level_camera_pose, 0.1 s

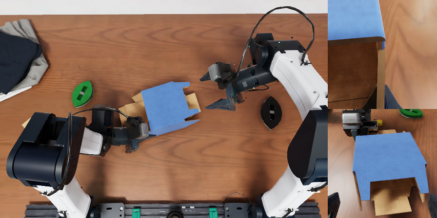R 126 627 279, -83 54 -10, -12 1 99, 87. L -37 777 189, 92 38 13, 14 0 -99, 3. Camera 795, 0 94 34, 100 0 0
R532657320417554490488501599087 L491694297592538513514500401003

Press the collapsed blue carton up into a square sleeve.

R532657320417554490488501599086 L491693296593535511512499401000
